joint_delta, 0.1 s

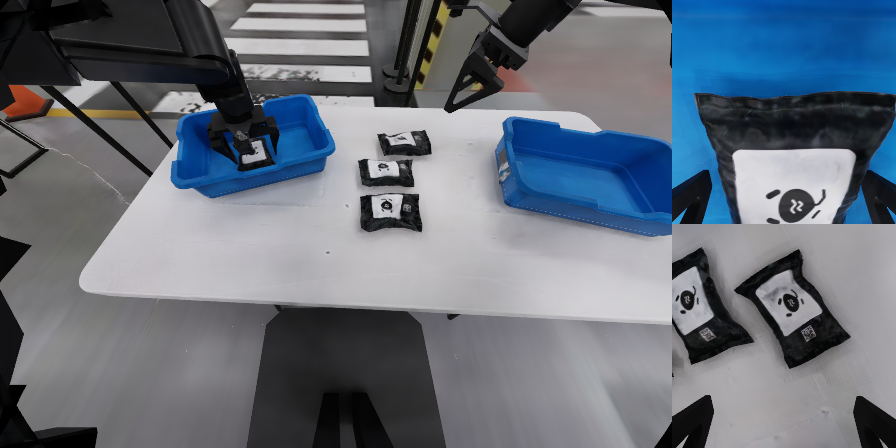R joints -104 48 100 -90 -99 19 70, 598 -197 149, 16 29 -94, 87 -48 0, 84. L joints 101 -35 -113 91 -38 -67 45, 589 223 23, -1 0 -100, -35 94 0, 91. Torso joints 171. Base. Camera 216 28 331, 50 0 -87, 0 -100 0

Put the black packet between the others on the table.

R500500500500500500500501 L500500500498500501500501 B500500500
